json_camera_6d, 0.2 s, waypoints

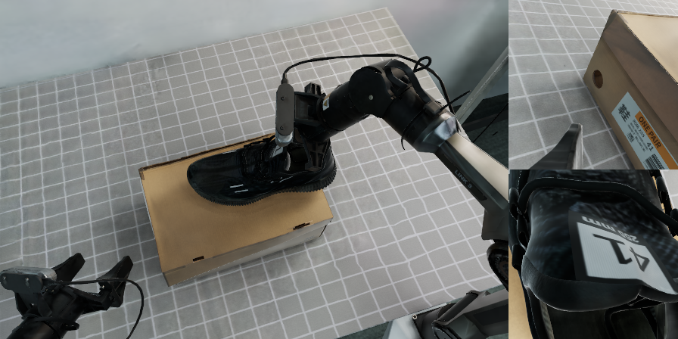R 63 -53 689, -43 25 87, 4 -96 29, 6. L -255 156 651, 32 -53 79, 92 -4 -39, 98. Camera 810, 0 -46 -89
{"right": {"position": [0.063, -0.053, 0.689], "rotation": [-0.900, -0.157, -0.406, 0.037, -0.957, 0.289], "gripper": 0.006}, "left": {"position": [-0.255, 0.156, 0.651], "rotation": [-0.235, -0.848, -0.474, 0.919, -0.036, -0.393], "gripper": 0.098}}

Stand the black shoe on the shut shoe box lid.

{"right": {"position": [0.027, -0.046, 0.694], "rotation": [-0.900, -0.103, -0.424, -0.030, -0.955, 0.295], "gripper": 0.000}, "left": {"position": [-0.255, 0.156, 0.651], "rotation": [-0.234, -0.849, -0.475, 0.920, -0.034, -0.391], "gripper": 0.098}}
